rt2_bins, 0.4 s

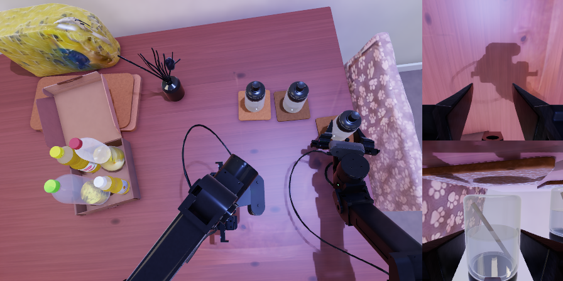R 542 -290 69, 95 -16 -27, 17 99 0, 62. L 322 45 172, 3 -2 -100, -100 -3 -3, 50. Camera 298 -5 851, 25 12 -96, 1 -99 -12

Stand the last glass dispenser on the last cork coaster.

0 128 128 120 128 127 128 195 130 128 128 128 128 129 111
